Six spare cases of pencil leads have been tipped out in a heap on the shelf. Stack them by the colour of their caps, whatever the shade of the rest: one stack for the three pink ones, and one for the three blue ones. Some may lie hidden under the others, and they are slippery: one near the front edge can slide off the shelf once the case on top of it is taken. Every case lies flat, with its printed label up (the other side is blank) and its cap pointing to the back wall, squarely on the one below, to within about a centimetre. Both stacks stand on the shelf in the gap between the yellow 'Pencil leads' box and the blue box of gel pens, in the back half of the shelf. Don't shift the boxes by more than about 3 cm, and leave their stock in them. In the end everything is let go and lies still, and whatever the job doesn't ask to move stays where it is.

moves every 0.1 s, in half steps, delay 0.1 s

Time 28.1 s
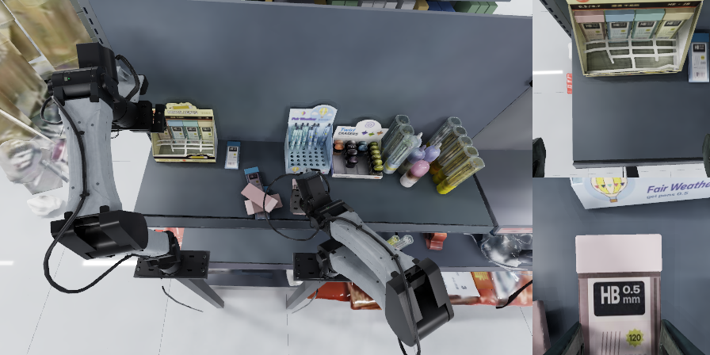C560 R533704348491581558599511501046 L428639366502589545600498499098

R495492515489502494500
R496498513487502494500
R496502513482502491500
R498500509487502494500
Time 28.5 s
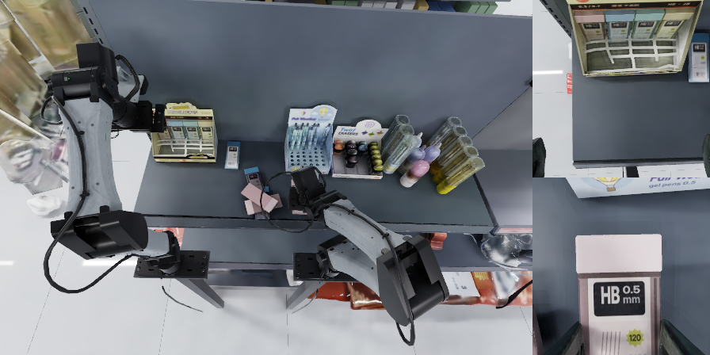C560 R533705350495586551600506500047 L428639366502589545600498499098

R499502506487502494500
R499502504487502494490
R499506506484502493504
R501508504484502493500
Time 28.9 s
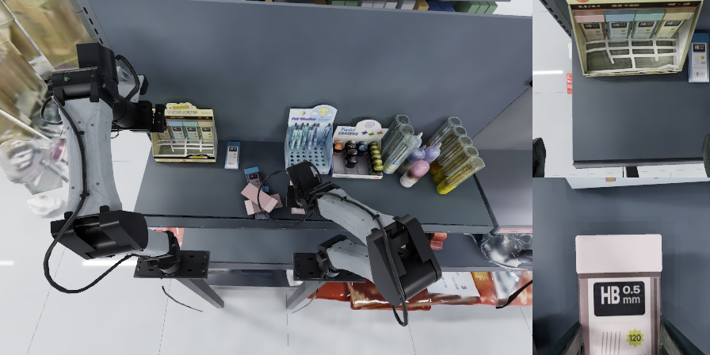C560 R532707351498589545600503500046 L428639366502589545600498499098

R503510504486502492500
R502508502489502494500
R502510502489502494500
R502510502491502496500
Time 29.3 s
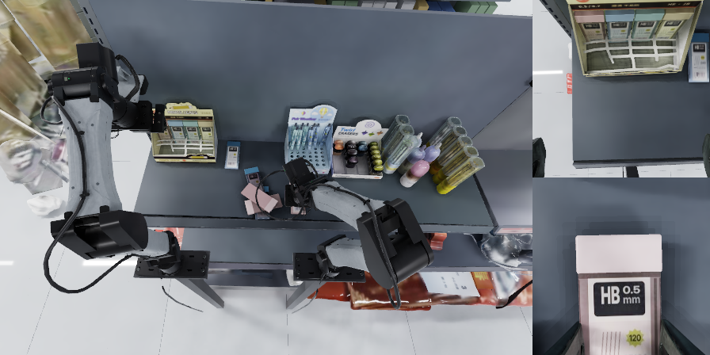C560 R532710351500592539600500500046 L428639366502589545600498499098

R502508502493502495500
R500500500500500500500
R500500500500500500490
hold
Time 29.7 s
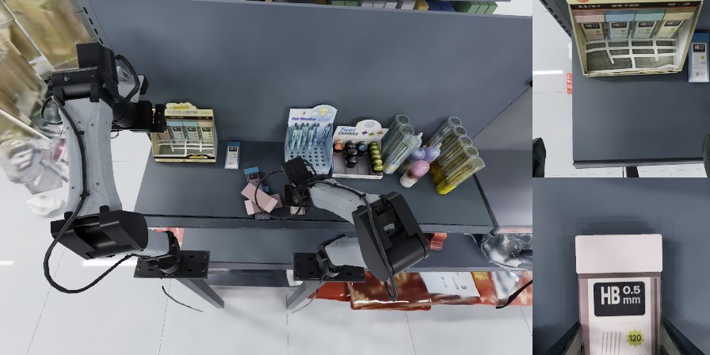C560 R532711351501592539600499500046 L428639366502589545600498499098

R502500498500500500504
R503502495
R503502495
R503502493
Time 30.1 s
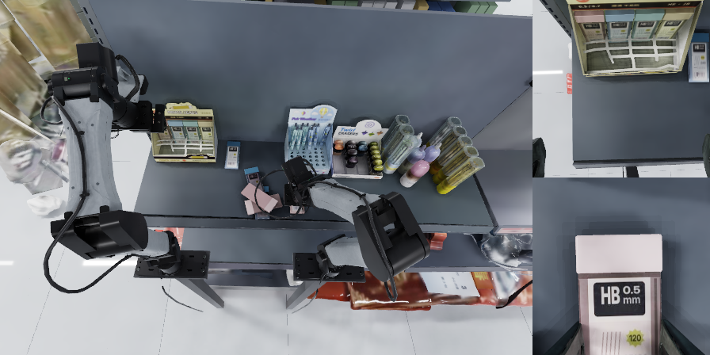C560 R531710352500592539600500500046 L428639366502589545600498499098

R503502493
R503502493498500498526 L514510497498510502487
R503502493498500498526 L525518493498520502487
R503502495498500498516 L558542485497546505480
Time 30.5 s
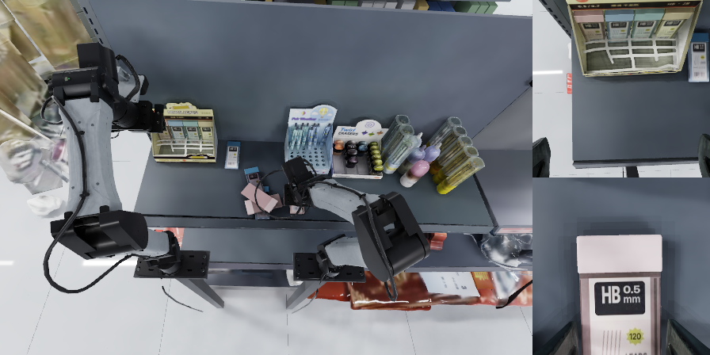C560 R531711352500592539600500500071 L429640366503590544600499497086

R503502495 L583556476497568507486
R503492495502500502500 L616572470500596508493
R502482498509500504500 L633580469501612508500
R500458502521502512500 L643588469503622507500
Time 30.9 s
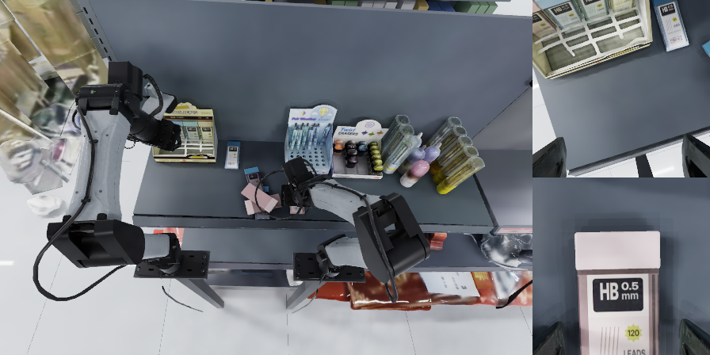C560 R532710351500591540600500500071 L444652360516593534590500457072

R499440506528504521500 L645590471507624505500
R498418513532512539500 L645590471511626502500
R499406516531520555500 L645588473512626500500
R496402523521528578500 L646590475511626496500
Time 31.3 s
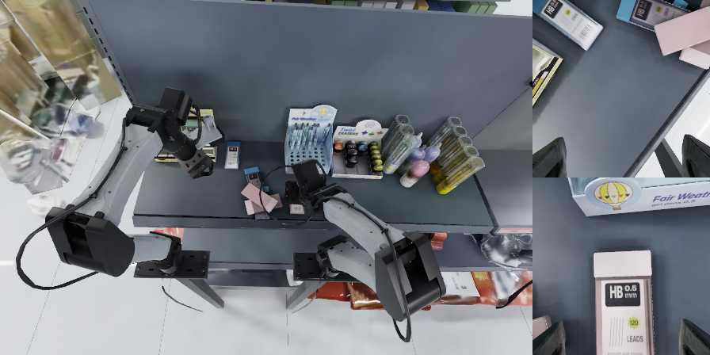C560 R533697354488581558598518496071 L467668353530594518546502411072

R491402526510530596500 L648596474509624494500
R484396532502526609500 L645598471508622490500
R472374538506520621500 L643594469510620486500
R466346547513510624500 L623578473507604484500
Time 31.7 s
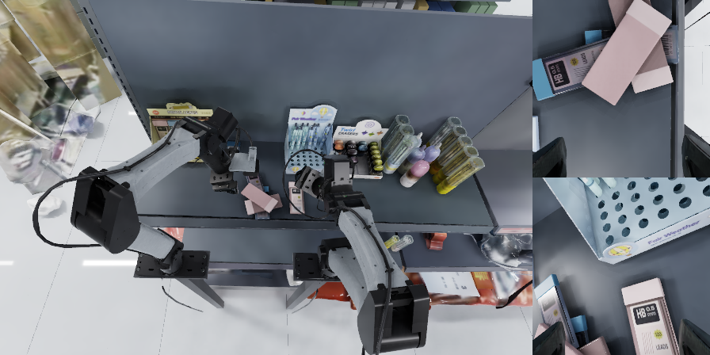C560 R536684358468567567576560476071 L489685348535594497484503401072

R465330551517502625500 L603564475507588482500
R467334551521492610500 L570536483505562485500
R470344544520486596500 L551514490503542485500
R473374529519484568500 L532498496502524487500
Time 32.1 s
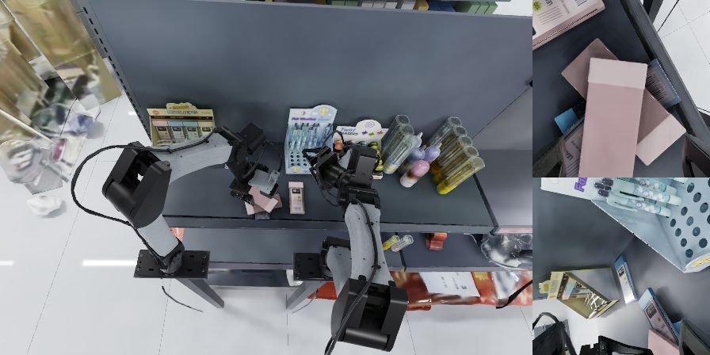C560 R534667365443538573530592475071 L501695345536592486451506413072

R479396520519486545500 L522494496500516490500
R486418513519488525500 L513496492497510494500
R494438511517492513500 L510496490495508495500
R498452511513494506500 L510496490495506497500
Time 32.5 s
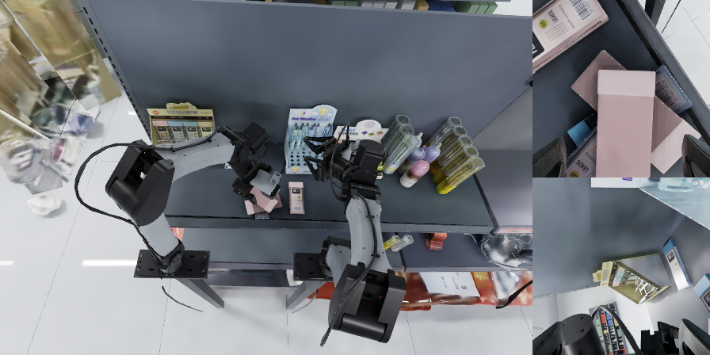C560 R532659366435525571513597478071 L502694346537592487447509416072

R500460510513496504500 L510496490495506497500
R500462510513498502500 L508498490495504497500
R502464510510498500500 L502500491494502499500
R501470508510498500500 L499502494
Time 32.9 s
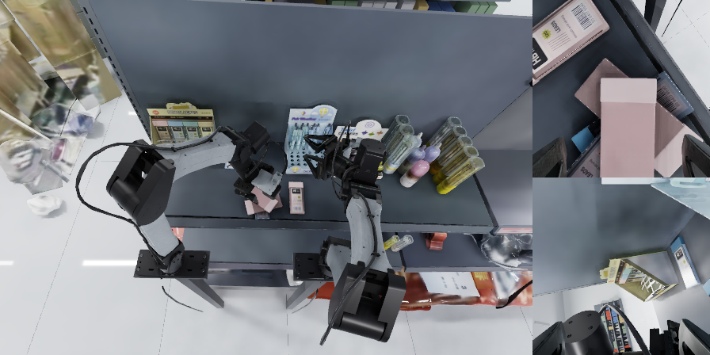C560 R532657367434523571512597480071 L504694345539591485445510417072

R501480506506498499500 L497502496
R500494502
R500502500
hold
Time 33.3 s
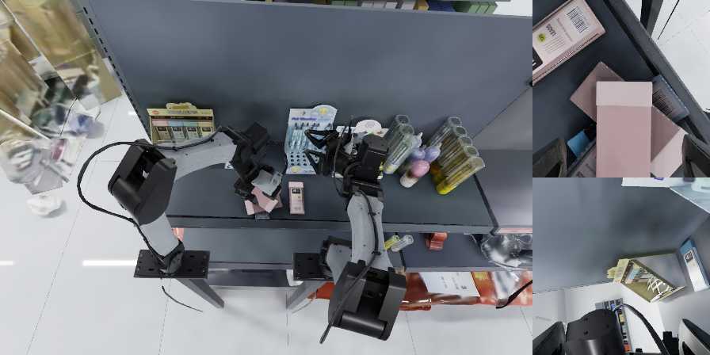C560 R532654368433520571512598484071 L504694345538591483445508417072

hold
hold
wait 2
L502516502498502502500
L504534501493504505500
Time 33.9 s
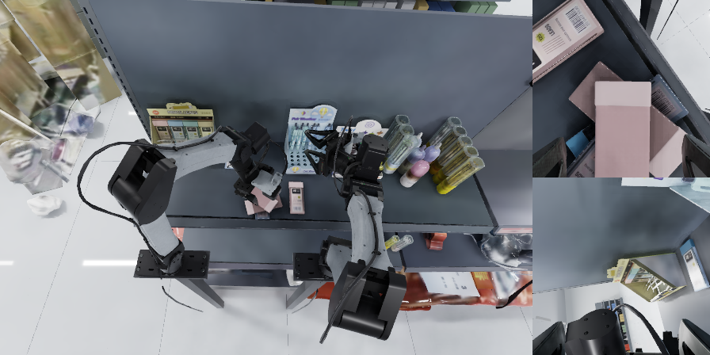C560 R532654368433521571512598483071 L504694344538591483445508417072

L507548503491504508500
L509552502491504508500
L511540502493504505500
L511530504496504503500
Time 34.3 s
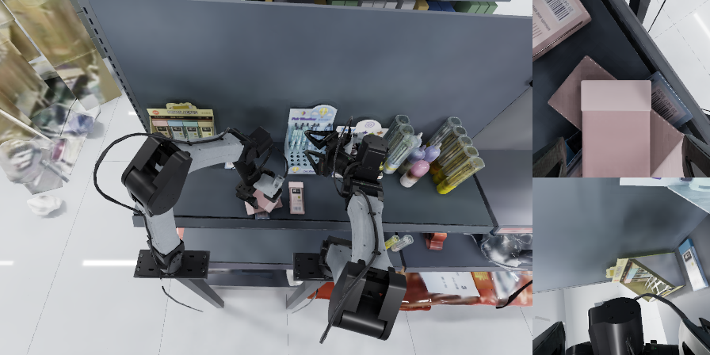C560 R532654368433521571513598483071 L504703344532592476444498417072

L511520502
L510514500500504500500
L508508499
L506506499
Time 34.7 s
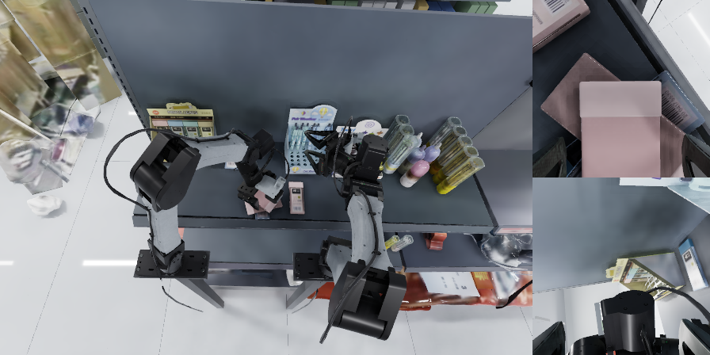C560 R532654368433521571513598483071 L504705345531592475443497418072

L506504499
L506502499
L506502499
L504502499
hold
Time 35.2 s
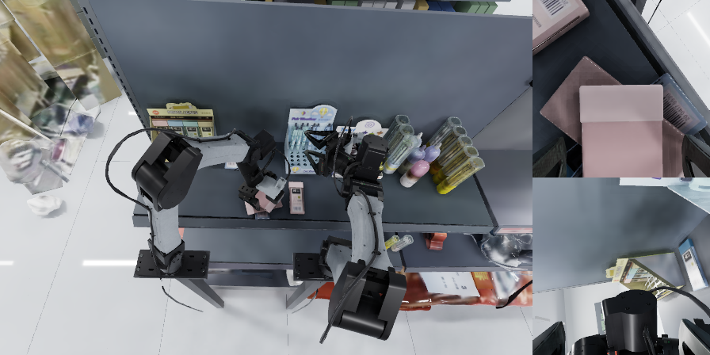C560 R532654368433521571513598483071 L505705345531592475442497418072

hold
hold
hold
hold
L500500498498500500468
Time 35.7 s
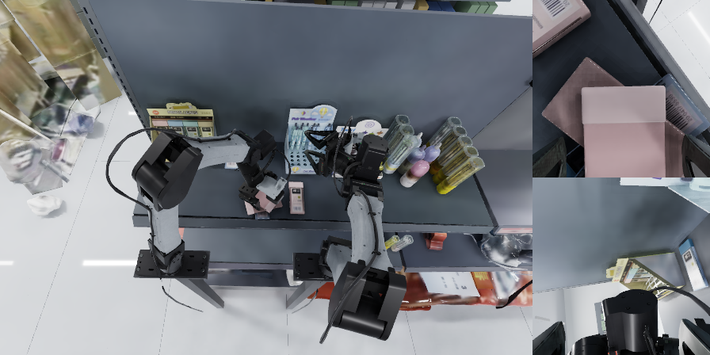C560 R532654367433521571513598483071 L505705345531592475442498418072

L500500498498500500468
L500500498500500500484
L500500498500500500494
L500500498500500500494
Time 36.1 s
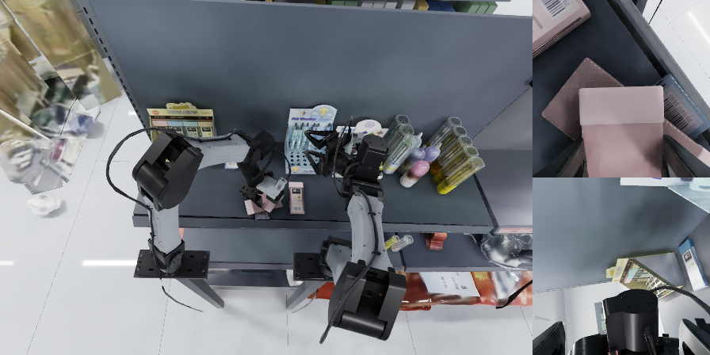C560 R532654367433521571513598483071 L505705345531592475442497419047

L500500498500500500494
L500496498500500498504
L498490500502500498500
L498472500507500493500
L498454500512498490500
L497430505513484481500
L496414509514470475500
L493414520504444469500
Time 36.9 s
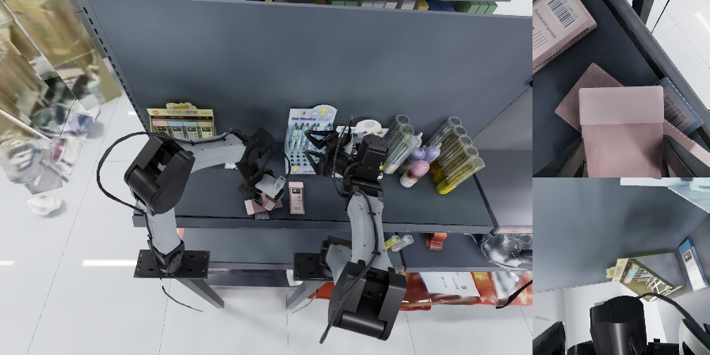C560 R532654367433521571513598483071 L506698344538590481445506417047

L491422530494420467500
L489432541476400460500
L492436546465388454500
L495432552455384445500
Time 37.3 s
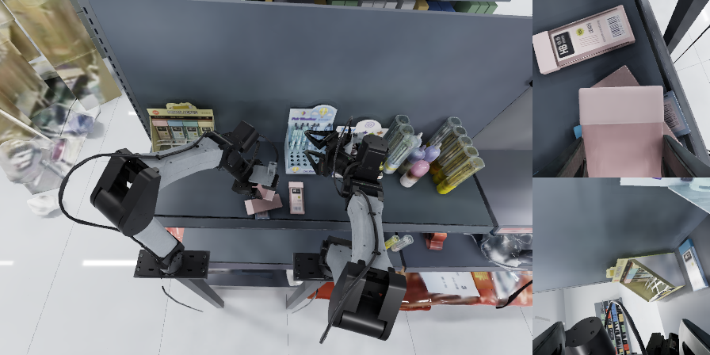C560 R532654368433521571513598483071 L503689347557582495484504401047

L498426555450386440500
L499420559444392431500
L499416561441396426500
L497412562436404418500
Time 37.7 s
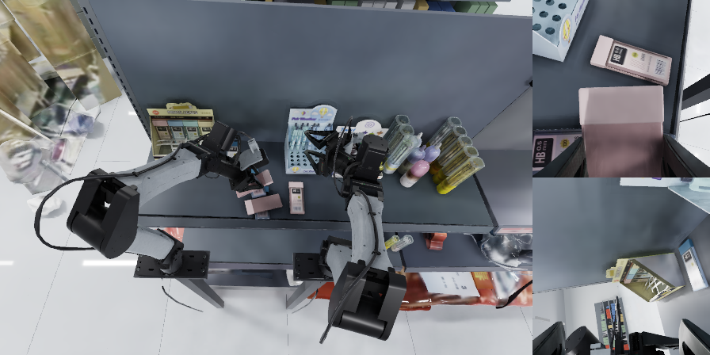C560 R532654368433521571513598483071 L501682354574566512537474411047

L498406564433410413500
R483502497505496503500 L494398566430422407500
R468504494507492507500 L492392567429430403500
R432510486515484514500 L488386565428442399500
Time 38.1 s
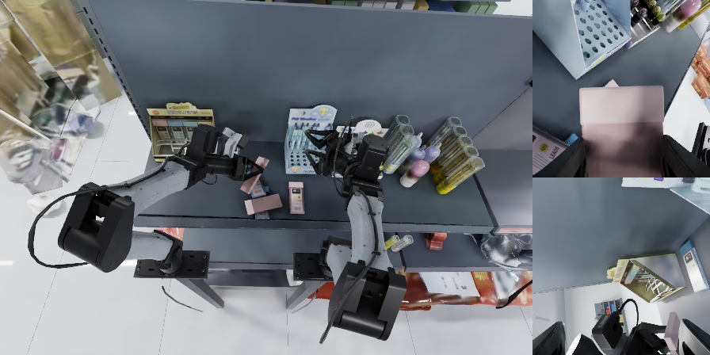C560 R531654367432519571512598485071 L499675361586543527550429451047

R403514481520476519500 L487382561430450397500
R397510481524474522500 L486390556438464408500
R406496487527478523500 L486402547448474418500
R438482497526488520500 L488418535466482439500
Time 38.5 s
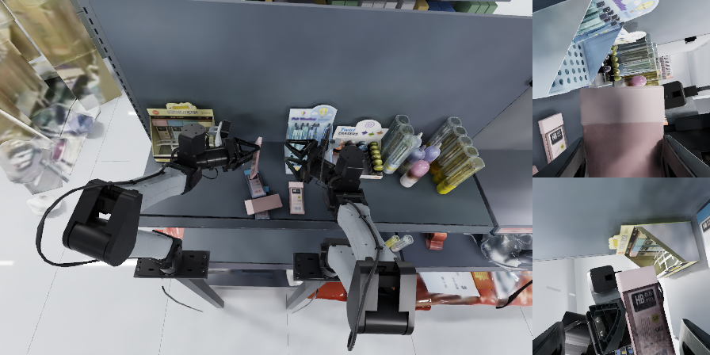C560 R514660363420510559506599492071 L498664369592517536521403493047

R461474499523494516500 L488432521481488455500
R486468501520500510500 L488448512494492471500
R494478501514502508500 L486462511501492482500
R495494497505500505500 L487474508504492489500
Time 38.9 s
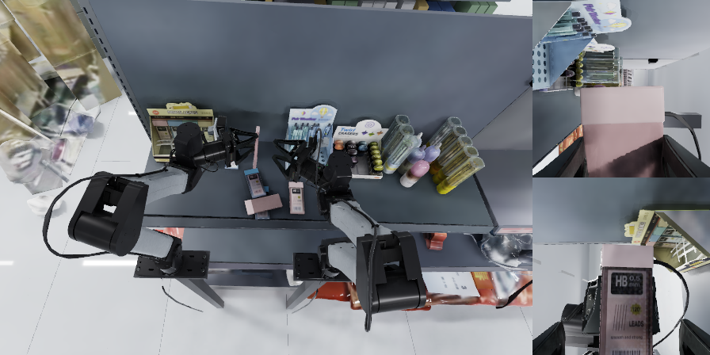C560 R510656364418499558500600502071 L498659371593506537505400504047

R495504497 L487480508507492493500
R495512497 L487482508509492494500
R495514497 L487484508509492494500
R497514496 L489486508507492497500
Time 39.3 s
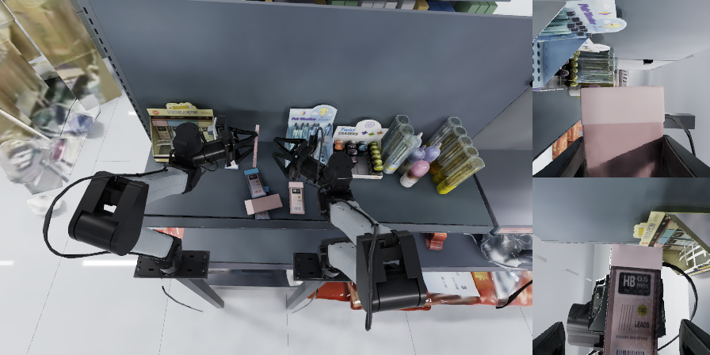C560 R509656363418497558499600503071 L497658371592505538503400504047

R498508498 L491486508507494497500
L495490505506496499500
L496492503
hold
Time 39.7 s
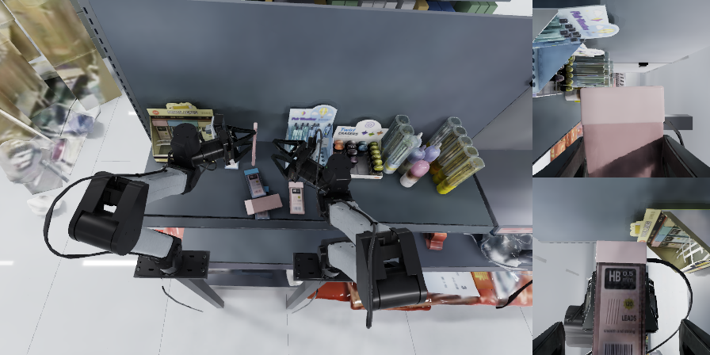C560 R509657363418498557499600502071 L496656372592502539502400502047

hold
hold
hold
R481500497498494498500
R461498497496486499500
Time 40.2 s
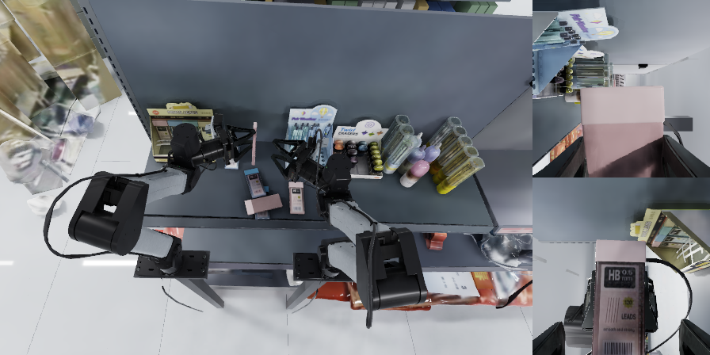C560 R508657363418498557499600502071 L496656372592502540502400501047

R447496498494480499500
R446490504494480499500
R454482505498484498500
R460484503498486500500
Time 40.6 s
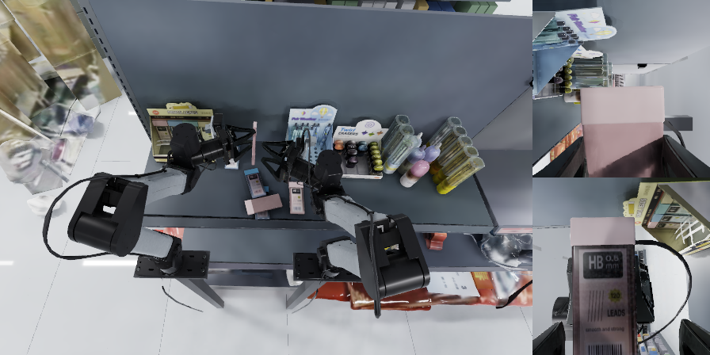C560 R500658362412501547500600498071 L496656372592502540502400501047

R472486505498490500500
R481490508498494500500
R489486506
R493484505
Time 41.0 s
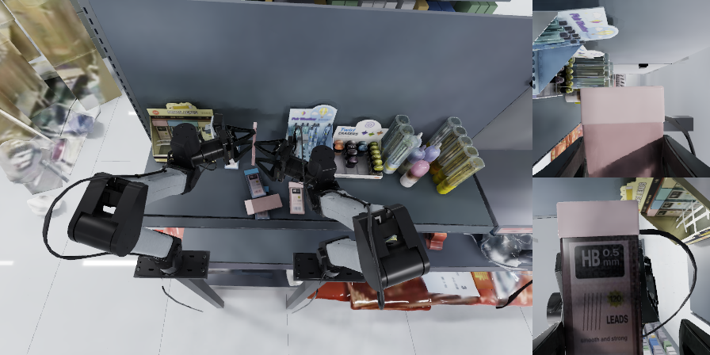C560 R496659361410502543500600496071 L496656372592503540502400501047

R495484507
R498484509
R497484507
R499488506
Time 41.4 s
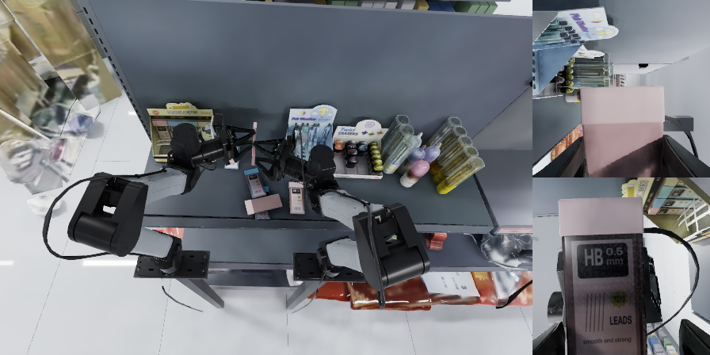C560 R496657362410501543500600497071 L496656372592503540502400501047

R498496502
hold
hold
hold
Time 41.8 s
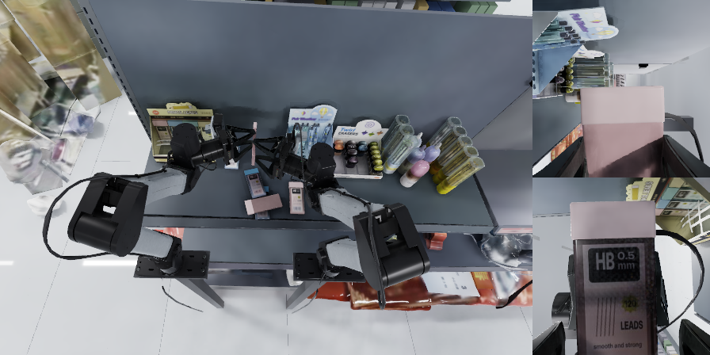C560 R496657362410501543500600497071 L496656372592503540502400501047

hold
hold
R500498500500500500468
R500498500500500500468
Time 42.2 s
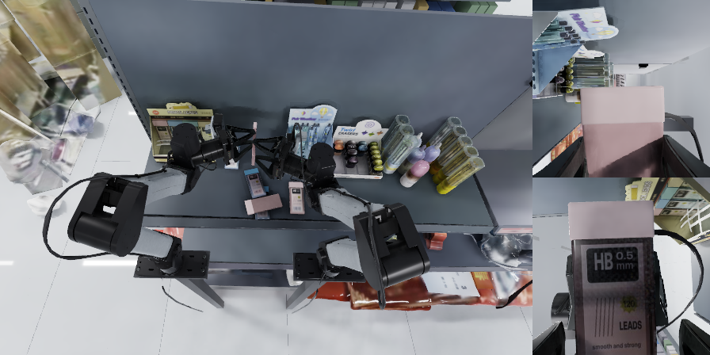C560 R496657362410501543500600496056 L496656372592503540502400501047

R500498500502500500484
R502502500500500500493
R502502500500500498493
R502502500500500498493
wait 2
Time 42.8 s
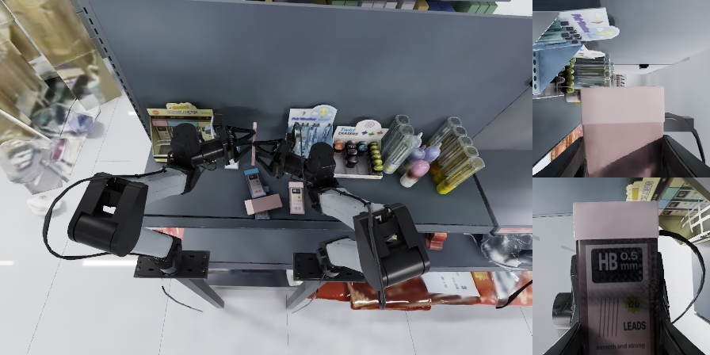C560 R495657362410501543500600497047 L496656372592503540502400502047

hold
hold
L500498500502500500529
L500498500502500500529
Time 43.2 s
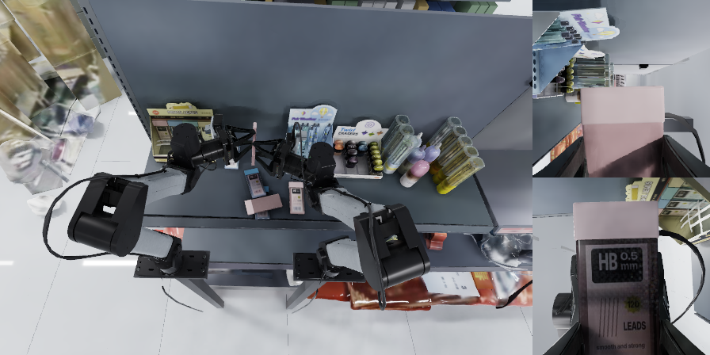C560 R495657362410502543500600496047 L496656372592503540502400502057

L500498500502500500517
R500492498
R500492498
R500492500
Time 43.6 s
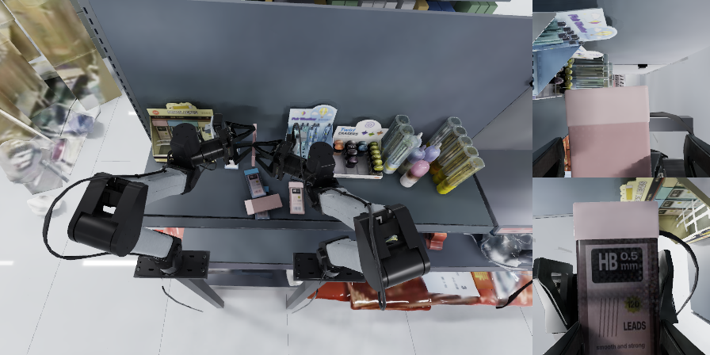C560 R495658362410503543501600495047 L496656372592502540502400501074

R500494500 L496504501498498500500
R500494500 L490504502
R500496498 L461502499498486500500
R500500498500500500490 L433500498498478502500
R492522491490504490490 L391498494495464507500
R487542484481508477504 L364498493490454512500
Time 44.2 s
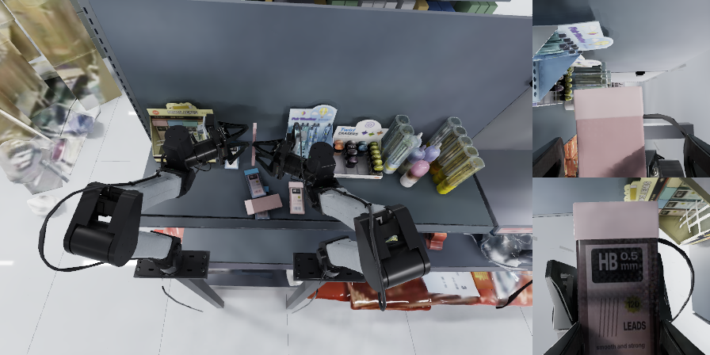C560 R495657362410503543501600496047 L487653372587500549502400497074

R471576473469512455500 L345504486481448516500
R462606472460516436490 L339516479469446518500
R456630474458518414490 L356532478460452516500
R462652472460520396504 L376532478457462510500
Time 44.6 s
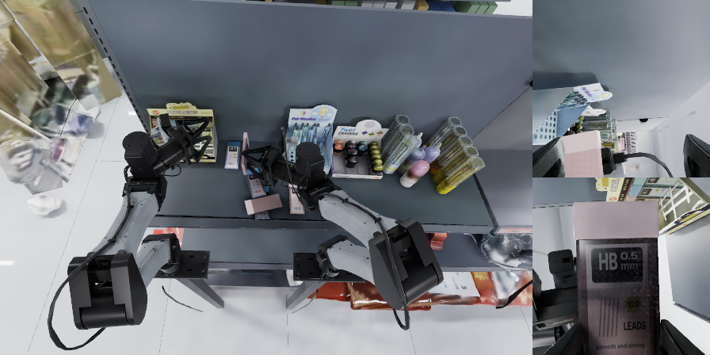C560 R486663355413526542522597486047 L459646371564506577511401499074

R474660472474516381500 L419530481462478503500
R489662472484510373490 L450530481467488500500
R501652473500500370490 L485526483477500496500
R507638474512492368504 L501518486485504497500
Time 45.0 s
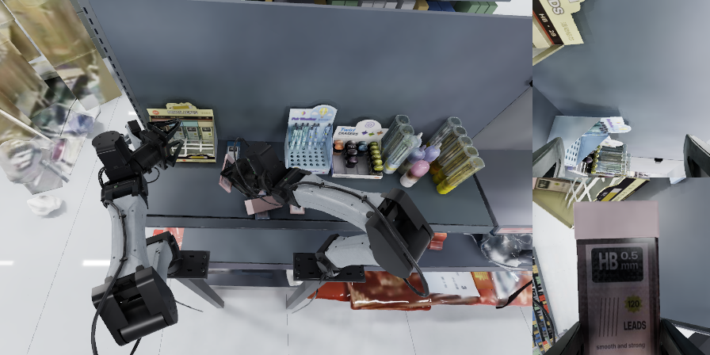C560 R474682349439570537568570480047 L446649369553518583513402513074

R516618479520486378500 L506508491491506496500
R523600481524482388500 L505500493493504497500
R537574491524486410490 L505498495495504497500
R540552497521488427490 L503496495495504497500
